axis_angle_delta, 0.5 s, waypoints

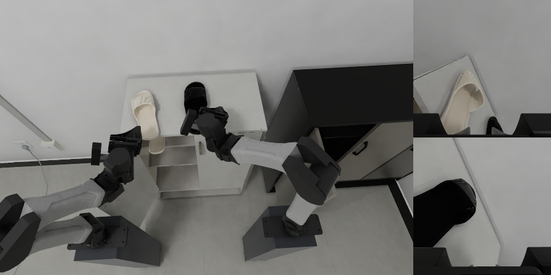R 390 -111 92, 95 6 -30, 30 -39 87, 31. L 327 188 86, 98 13 -12, 16 -39 91, 30. Camera -136 -44 827, 50 -2 -87, -5 -100 -1

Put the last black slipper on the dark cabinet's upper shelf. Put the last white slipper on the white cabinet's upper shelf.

right position: -0.5 5.4 0.7; rotation: -0.99 -0.03 0.14 20.5; gripper: 3.1
left position: 3.3 -0.7 0.8; rotation: -0.99 0.12 0.05 19.9; gripper: 3.0
